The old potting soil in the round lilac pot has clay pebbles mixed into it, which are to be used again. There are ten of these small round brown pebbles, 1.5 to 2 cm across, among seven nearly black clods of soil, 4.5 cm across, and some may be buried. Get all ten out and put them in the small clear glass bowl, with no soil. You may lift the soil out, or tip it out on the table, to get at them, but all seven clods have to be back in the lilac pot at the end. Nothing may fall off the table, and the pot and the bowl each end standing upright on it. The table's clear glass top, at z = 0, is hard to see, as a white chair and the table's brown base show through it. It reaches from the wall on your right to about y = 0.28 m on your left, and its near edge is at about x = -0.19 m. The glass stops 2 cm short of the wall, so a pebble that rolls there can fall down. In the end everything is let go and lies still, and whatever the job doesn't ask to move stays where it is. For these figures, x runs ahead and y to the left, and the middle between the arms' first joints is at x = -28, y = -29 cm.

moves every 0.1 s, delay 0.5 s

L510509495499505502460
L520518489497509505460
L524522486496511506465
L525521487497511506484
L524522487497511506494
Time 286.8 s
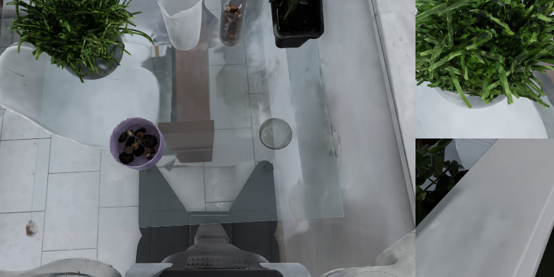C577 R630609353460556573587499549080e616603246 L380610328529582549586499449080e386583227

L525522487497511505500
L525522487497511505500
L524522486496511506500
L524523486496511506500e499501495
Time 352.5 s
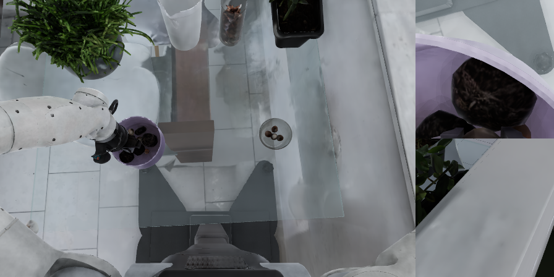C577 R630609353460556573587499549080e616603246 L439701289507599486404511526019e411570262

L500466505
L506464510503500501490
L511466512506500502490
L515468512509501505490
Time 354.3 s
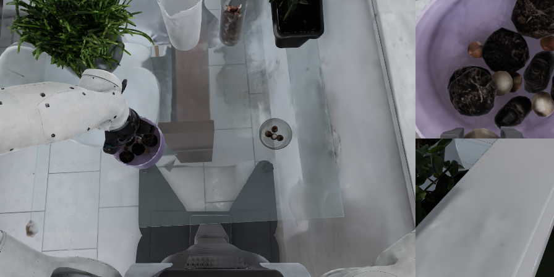C577 R630609353460556573587499549080e616603246 L455678297502600500403502525019e421553257

L535504500500498498490e513508513
L535504501500498498490e512509512
L535504500500498497490
L535504500500498497490
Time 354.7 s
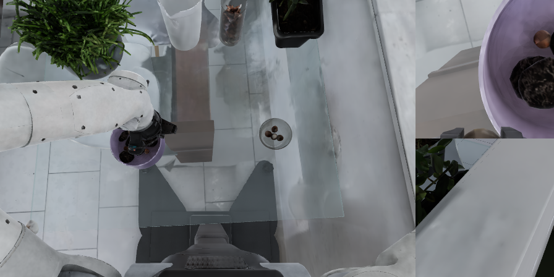C577 R630609353460556573587499549080e616603246 L468679297505600499402505522019e428553262

L534504500
L535504501500498498490
L535503501500498497490
L534504500500498498490
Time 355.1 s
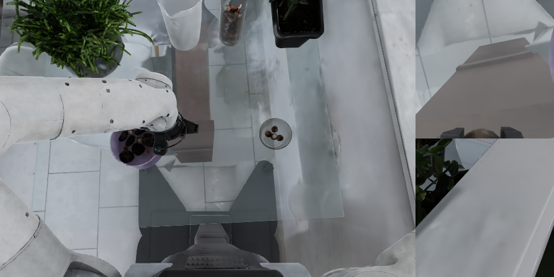C577 R630609353460556573587499549080e616603246 L482681297508600500402508518019e434556267

L535504500500498498490
L535504500499498498490
L535503501499497498490
L535503501500498497490e515514509
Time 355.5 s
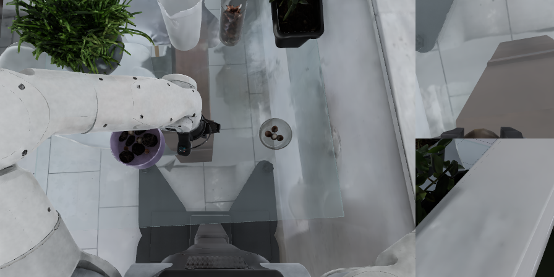C577 R630609353460556573587499549080e616603246 L496682297512599500402511515019e442559271

L535504500500498497490e514515508
L535504499500497498490
L536504500500498498490
L535504500500498497490
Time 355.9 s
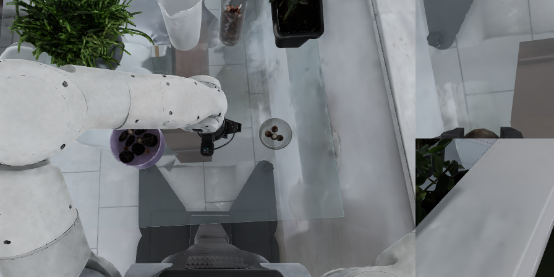C577 R630609353460556573587499549080e616603246 L510683296514599500402514511019e450562274

L534505500500497497490
L534505500499498498490
L534508500499498498490
L534511500500497497490
